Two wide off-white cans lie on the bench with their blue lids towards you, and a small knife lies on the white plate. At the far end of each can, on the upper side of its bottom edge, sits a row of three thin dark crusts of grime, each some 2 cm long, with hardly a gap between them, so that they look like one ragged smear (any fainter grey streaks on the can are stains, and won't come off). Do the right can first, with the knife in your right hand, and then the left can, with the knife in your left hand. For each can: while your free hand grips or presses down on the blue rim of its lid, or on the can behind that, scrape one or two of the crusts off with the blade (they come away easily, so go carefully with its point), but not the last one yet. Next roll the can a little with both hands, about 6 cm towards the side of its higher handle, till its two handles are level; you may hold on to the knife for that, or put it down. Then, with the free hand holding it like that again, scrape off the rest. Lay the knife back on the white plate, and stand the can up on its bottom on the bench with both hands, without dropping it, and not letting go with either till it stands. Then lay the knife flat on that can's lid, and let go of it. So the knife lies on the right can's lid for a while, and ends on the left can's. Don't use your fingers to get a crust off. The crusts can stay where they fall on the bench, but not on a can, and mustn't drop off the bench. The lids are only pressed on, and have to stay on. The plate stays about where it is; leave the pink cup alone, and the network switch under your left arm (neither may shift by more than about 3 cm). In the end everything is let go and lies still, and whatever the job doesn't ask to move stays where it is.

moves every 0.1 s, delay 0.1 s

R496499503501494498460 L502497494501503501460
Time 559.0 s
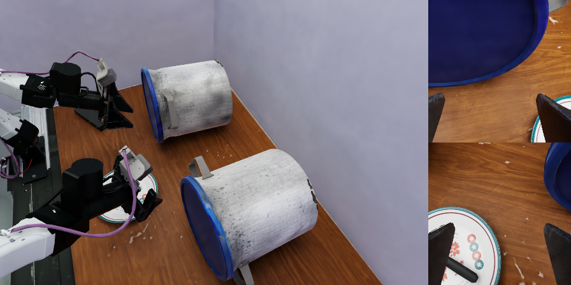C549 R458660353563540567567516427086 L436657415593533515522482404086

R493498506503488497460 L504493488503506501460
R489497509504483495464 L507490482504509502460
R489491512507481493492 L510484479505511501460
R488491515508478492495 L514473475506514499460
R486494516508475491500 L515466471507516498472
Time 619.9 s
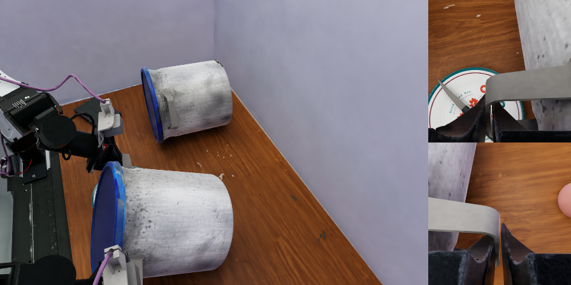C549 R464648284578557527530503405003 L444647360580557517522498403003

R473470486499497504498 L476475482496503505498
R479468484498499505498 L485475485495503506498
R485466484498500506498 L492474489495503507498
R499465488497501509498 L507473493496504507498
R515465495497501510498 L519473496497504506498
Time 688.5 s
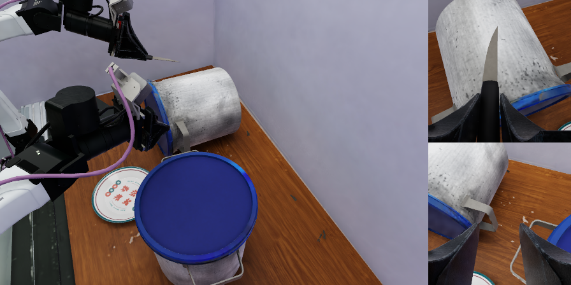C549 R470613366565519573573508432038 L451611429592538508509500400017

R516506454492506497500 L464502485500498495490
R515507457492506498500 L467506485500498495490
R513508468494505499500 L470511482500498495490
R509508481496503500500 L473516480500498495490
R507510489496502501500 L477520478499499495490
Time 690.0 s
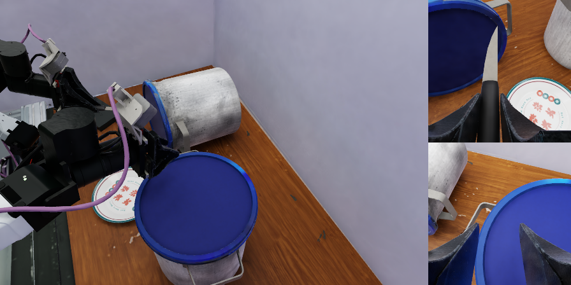C549 R477614349573521565567500425038 L422631395597523498498500400017

L515534480499497496490
L516532479498498495490
L517533478498498495490
L517532478497498494490
L516530478497498494490
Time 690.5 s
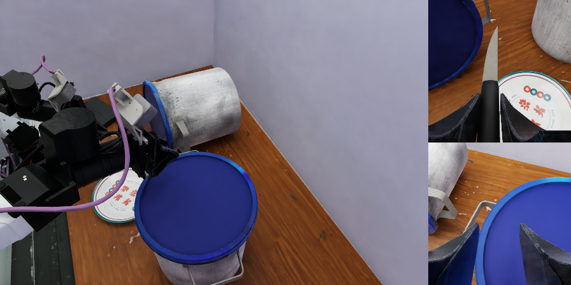C549 R477614349573522565567500426038 L425645385597523494494500400017

L515528478497498493490
L515527478497498493490
L514526478496498493490
L513529479496499493490
L512529480496499492490
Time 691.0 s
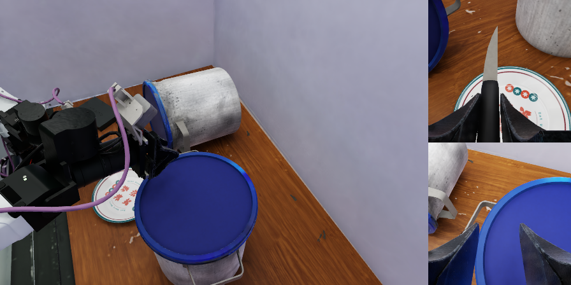C549 R477614349573522565567500426038 L430659373597521490490500401017

L511528481496499492490
L508531486496499493490
L507531492496498493490
L505531498496498494490
L502532502497498496490
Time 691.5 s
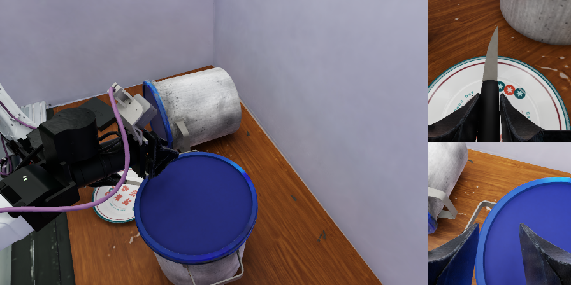C549 R477614349573522565567500426038 L433675366597519487487501401017

L500530504498498497490
L499524504498498497490
L499521505499498498490
L499515505499498499490
R500498500 L498512505500498500490
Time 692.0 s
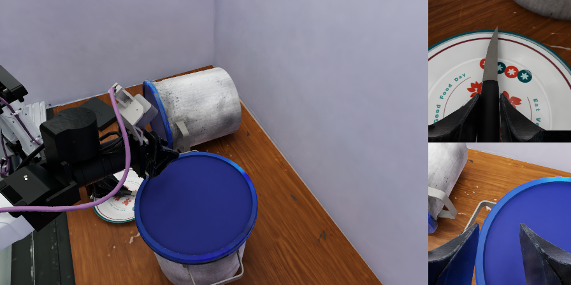C549 R477614349573522565567500426038 L433687365597520488487501401017

R500498500 L497508506500498500521
L497507506500498501521
L497507506501498501520
L496508507
L496508507
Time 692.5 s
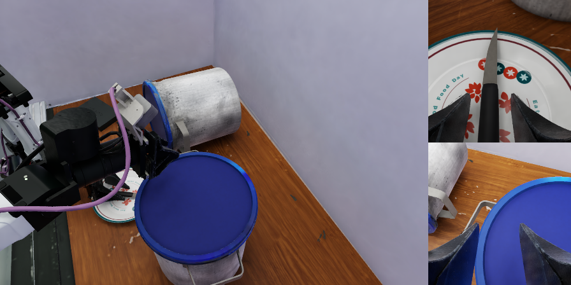C549 R477614349573522565567500426038 L434688365598518487487500401037

L496509507501498502500
L496509507501498502500
L497508506
L498504504
L498502503501499501500
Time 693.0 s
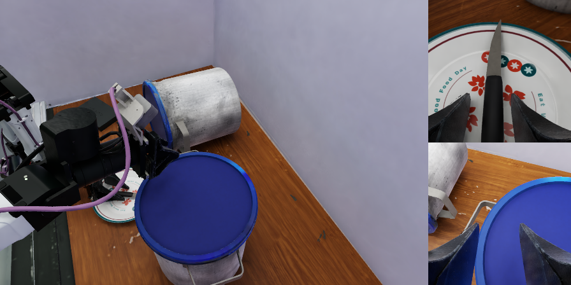C549 R477614349573522565567500426038 L433690366597520489488501401037

L497502502501499502500
L493493505503499504500
L490484508504500506500
R500499502500501500500 L488471515503500505500
R500499505500502499500 L487466521502501504500
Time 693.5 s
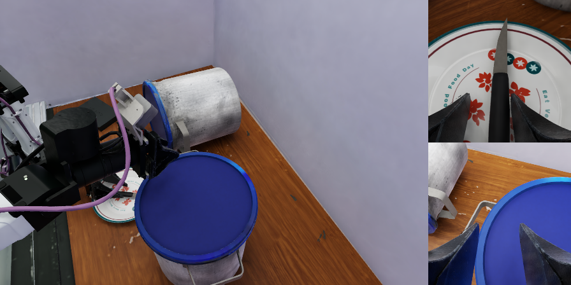C549 R477614349573522565567500426038 L432686368597520490490501401037

R500499506 L486480523504501507500
R499501511500503499500 L487493531506501509500
R496500517500504498500 L488499533506502510500
R493498520500505497500 L489502533506502510500
R489499527500506496500 L490497533504503508500
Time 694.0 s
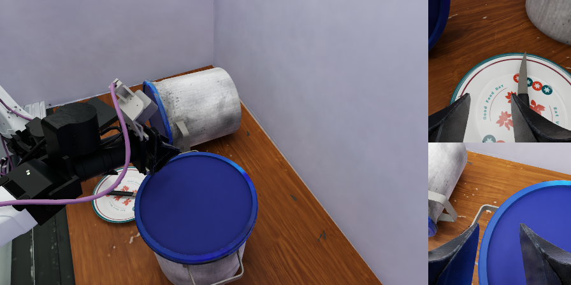C549 R477614352574522564566499425038 L429671379598517495495498400037

R486500531500507496500 L491494530504504507500
R486501532500507496500 L492494527504504507500
R484502534500507496500 L493493527503504506500
R484501533500507496500 L494491526503505505500
R484500532500507496500 L496488525502505504500
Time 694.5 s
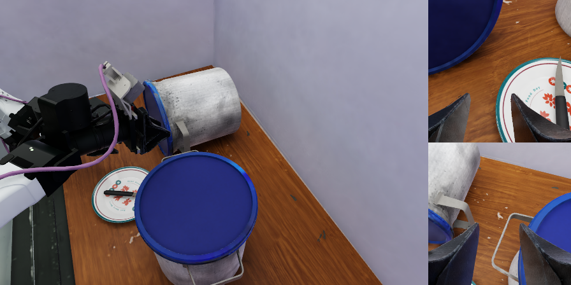C549 R470615365576520562564494423038 L427666394598519500500499400037

R484507531500506496500 L499485527501504501500
R486515528500505496500 L503484528501505500500
R488519524500505496500 L504487527501505500500
R491525519501504496500 L506488529500504499500
R493531514501503496500 L508488528500505497500
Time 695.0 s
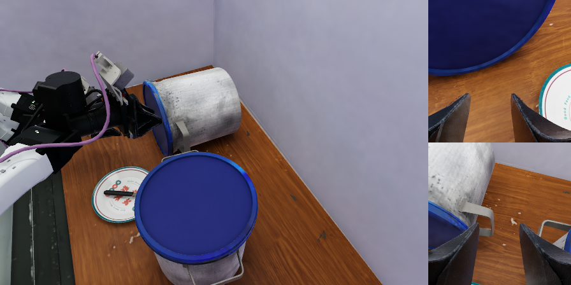C549 R465618378578517560562492422038 L427664411598521506507498400037

R495534509501502497500 L509489527499505497500
R497544505500502497500 L510486530500504494500
R497550503499501497500 L512480532500504491500
R497549501499501497500 L512478531501503490500
R498550499 L512480533501503491500
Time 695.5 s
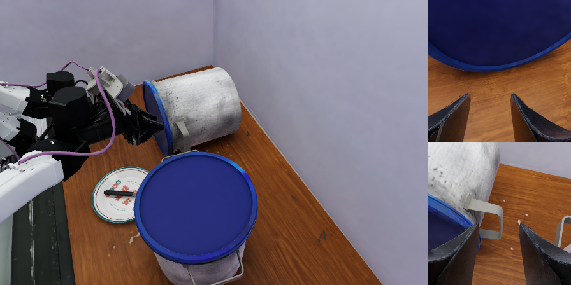C549 R464629381579512560561493421038 L427668426597524511513493401037

R498549498 L512481534502503491500
R498548497499500498500 L512482534502502492500
R500548496 L511484535501502493500
R502544496497500499500 L511484531502502493500
R502540496 L511484530502502493500
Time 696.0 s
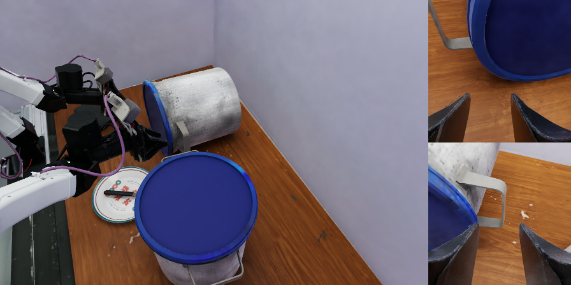C549 R465644381579511560561492421038 L428669441596522516519489402037

R501535496497500499500 L509486525502502494500
R502533495497500499500 L508486519501503495500
R503531494497500500500 L507485515501503495500
R503529493496500500500 L507486512501503496500
R502527493496500500500 L506488510501503496500
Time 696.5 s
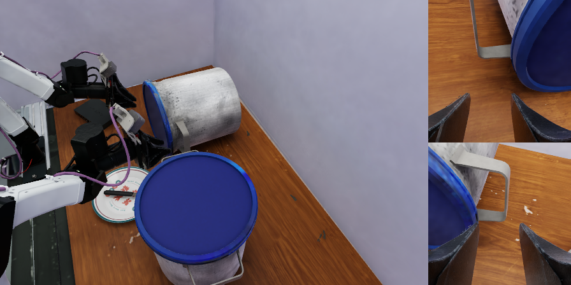C549 R466652382580510560561492421038 L429670450596521519522487403037

R501526493496500500500 L506489509501503497500
R500526493495500501500 L506489508502503497500
R499521493495500501500 L506488505502503497500
R498515494496500501500 L506487503502504496500
R497513494496500500500 L506486502502504496500
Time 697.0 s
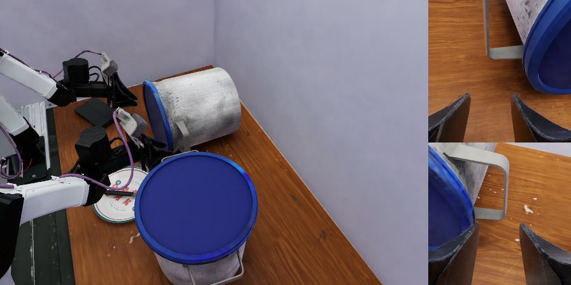C549 R467654382580509560560492421038 L429671452596521520523487404037

R497513494496500500500 L505487502502504497500
R497513494496500500500 L505487502502503497500
R497513494496500501500 L505487502502503497500
R497514494496500501500 L504489501502503497500
R497514494496500501500 L503493500501502498500
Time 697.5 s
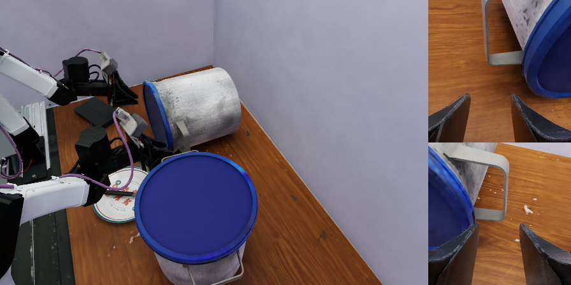C549 R467654382580509560560492421038 L430669453597519518521487403037

R497511495497500501500 L501497499
R498506497
R499502499
hold
hold
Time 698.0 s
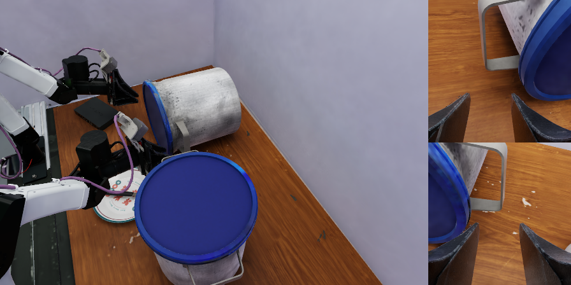C549 R466658380580512559560490421038 L431668453597517517519488403037

hold
R511501507501500499494 L513494507502497496494
R522502514502500498494 L526490514503493492494
R526503519503500498500 L531488517504492490495
R532499522504502497500 L533492515503490491500
R531490522506503497500 L528493513503490492500
R526484520507502496500 L524493512503491493500
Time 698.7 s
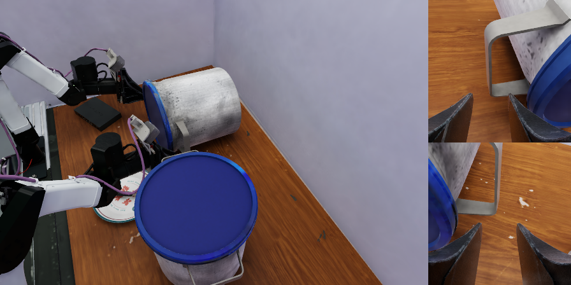C549 R473664383581513557558488420033 L439667456597511521522488403032

R522485519506503497491 L520497511502490495491
R518488516504504497491 L516500511502489497491
R515490516503504498493 L514501509501489499493
R514491513503506498491 L512502508501489500491
R513491510502507498491 L510503508500489501491
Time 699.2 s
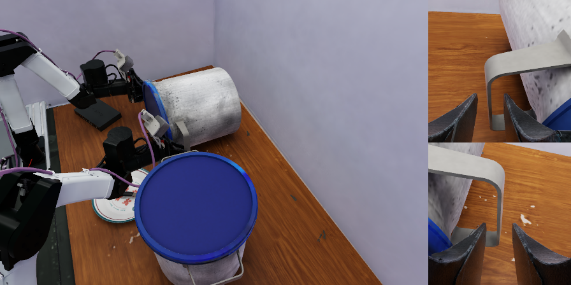C549 R479663388583510555556489418023 L447666459596506529529489405022

R512492508502507499493 L508504507500490502494
R509488506502505499500 L503504505500492501500
R506486504503503499500 L499502504500494501500
R504486504503502499500 L497504503499495501500
R504488504502502499500 L497504502499496501500
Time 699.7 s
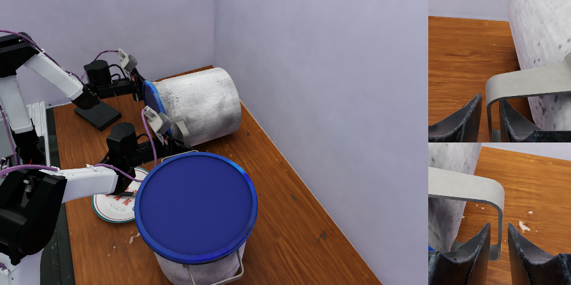C549 R482662390586508551551490415016 L450665461593505535536490407015

R504488504502502499500 L498504501499497502500
R503488504 L498504500
R503488504 L498504500
R503488505 L498504500
R503490504 L498504499
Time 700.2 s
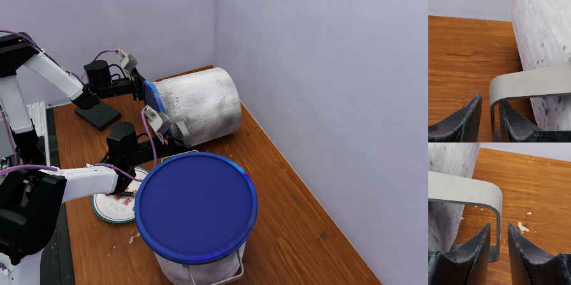C549 R482661390586507550550490414016 L449665461593505537537490408015

R502495502 L499504498
L499503498
R500503499 L499502498
R500502500
hold
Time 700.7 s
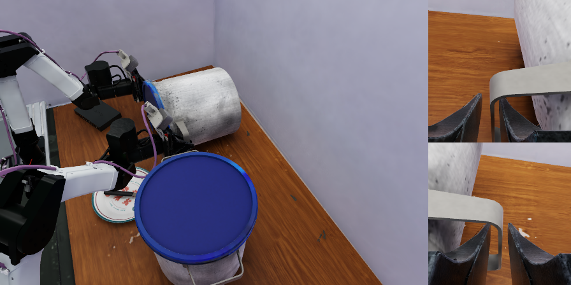C549 R483659391587506549550491414016 L449666461592507538539490408015

hold
L499499499
hold
hold
hold
hold
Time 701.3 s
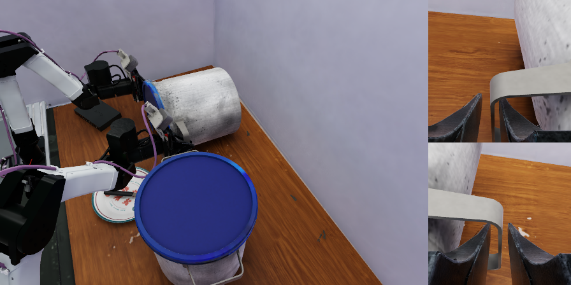C549 R483659391587506549550491414016 L449666461592506538539490408015

hold
R500500500500499500485 L499501499500500500485
R500500500500499500485 L499500500500500499485
R500500500500499500491 L500500500500500499491
L499500502
L499500502
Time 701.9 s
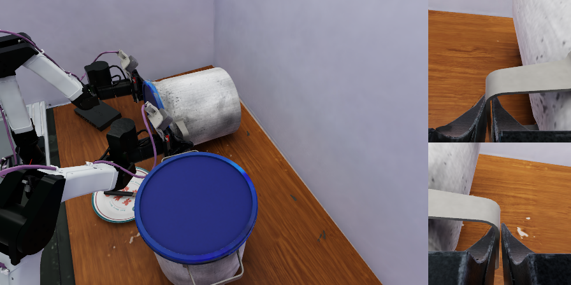C549 R483659390587506549549490413003 L449666460592507538539490408003

hold
R500497501501499500498 L500496501
R500493501 L501492500
R502479502505500500498 L503480500503501497498
R503465503509500500498 L505468501504501496498
R502455503511500501498 L505459501505501496498
R501445503513500502498 L506451502505501496498
R493439499512500506498 L501446499504502500498
R486433495511501509498 L496442496502503504498
R477433488510501512498 L485438491502503506498
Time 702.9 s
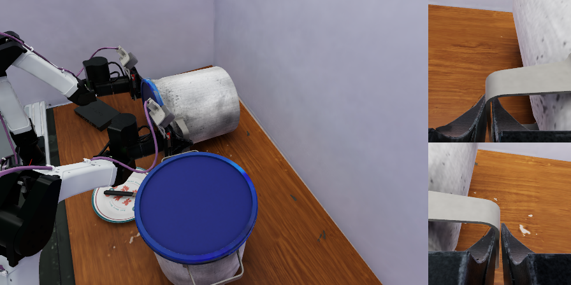C549 R482658391586512549550492414003 L447664460591513540541491409003

R469433483509502513498 L478438487502503508498
R472437482510504510498 L480442487503504505498
R470440480511505509498 L479443486503504504498
R468442480511505508498 L477443486505505503498
R469444480512505506498 L479443486505505502498
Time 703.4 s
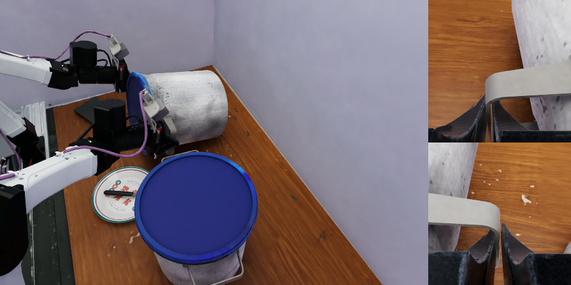C549 R472653385582531548551496414003 L436656455587532538542493409003

R466444478511506506498 L474444484505505502498
R464444477511506506498 L473445484505505502497
R467445479511506505498 L475446485505505500497
R465446477509505506498 L473449484504505501497
R464448476508505506498 L471450483503505501498
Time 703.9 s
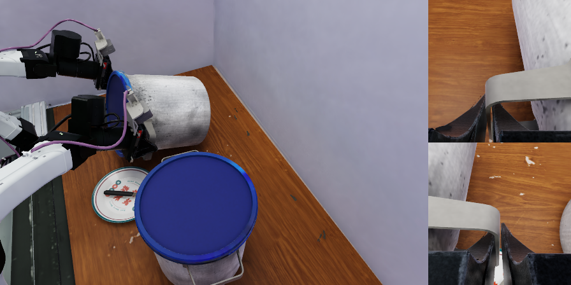C549 R458651378577545545550501414003 L422651448582545535541496409003

R467449477508505505498 L474452484503505500498
R465457476504504507498 L471456483501505503498
R464465476501504508498 L470460482499505505498
R467471477499504508498 L473464484499505505498
R472470477497504510498 L476467484497505508498
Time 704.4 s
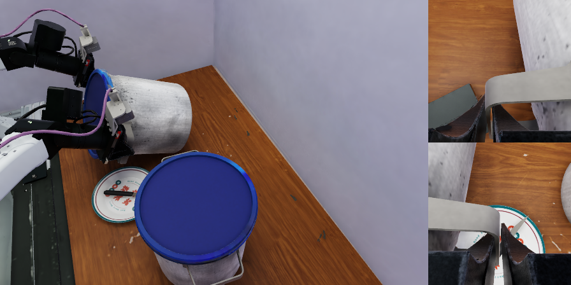C549 R444647372571557542549502413003 L409647442575558533542497409003

R478470476495503512498 L480471483494504511498
R491467485496502511498 L493469490493504512498
R504468495498501508498 L507468498494503511498
R518471506500501504498 L520472507495502511498
R529473511502500501498 L528476510495502510498
